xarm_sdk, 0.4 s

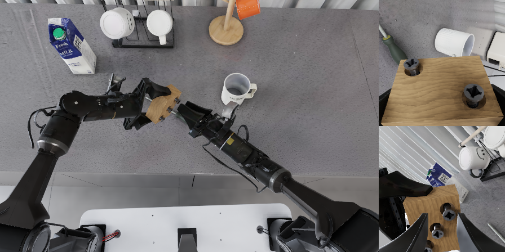R 324 -10 179, 68 74 0, 51 -47 -72, 30. L 342 71 175, 28 -77 -57, 42 -44 80, 88. Camera 66 1 789, 33 -2 -94, -3 -100 1
right.set_servo_cartesian([323.9, -9.7, 179.5, -90.0, -43.5, -42.6])
right.set_gripper_position(254)
left.set_servo_cartesian([341.5, 70.6, 175.1, 125.5, 11.4, 28.0])
left.set_gripper_position(752)

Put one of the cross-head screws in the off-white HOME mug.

right.set_servo_cartesian([345.7, 9.7, 177.9, -85.2, -43.2, -46.5])
right.set_gripper_position(253)
left.set_servo_cartesian([342.0, 70.5, 176.0, 125.4, 11.4, 28.1])
left.set_gripper_position(402)
